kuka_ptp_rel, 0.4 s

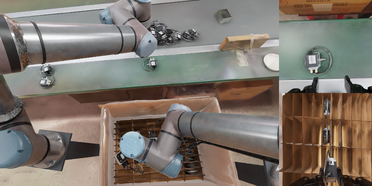R joints 161 -52 106 -143 -90 -30, 60 102 -33, 0 0 -100, -98 -21 0, 27. L joints 43 -60 94 -123 -90 -56, 533 127 104, 0 0 -100, -17 98 0, 52. Camera 50 52 737, 35 10 -93, 12 -99 -6

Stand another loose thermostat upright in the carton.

R: PTP_REL {A1 -0.03, A2 1.07, A3 -0.27, A4 -0.77, A5 0.00, A6 -0.03}
R: GRIP(0.5)
L: PTP_REL {A1 -0.59, A2 0.71, A3 -0.25, A4 -0.41, A5 0.01, A6 -0.93}
L: GRIP(51.6)
